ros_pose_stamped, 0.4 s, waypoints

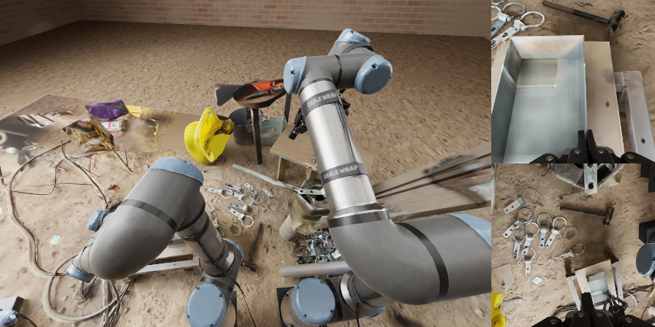R 434 -152 632, -7 39 -92, -97 17 15, 0. L 286 377 181, 5 -58 -81, -100 -9 0, 4. Camera -114 27 1090, 68 -2 -73, -5 -100 -3
right_pose: {position: {x: 0.4342, y: -0.1521, z: 0.6319}, orientation: {x: -0.619, y: 0.759, z: 0.179, w: 0.097}}
right_gripper: {position: 0.0000}
left_pose: {position: {x: 0.2863, y: 0.3768, z: 0.1806}, orientation: {x: 0.702, y: -0.642, z: 0.226, w: 0.209}}
left_gripper: {position: 0.0040}

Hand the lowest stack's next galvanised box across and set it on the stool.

right_pose: {position: {x: 0.4339, y: -0.1515, z: 0.6328}, orientation: {x: -0.618, y: 0.758, z: 0.181, w: 0.097}}
left_pose: {position: {x: 0.2863, y: 0.3768, z: 0.1806}, orientation: {x: 0.700, y: -0.644, z: 0.226, w: 0.210}}
left_gripper: {position: 0.0349}
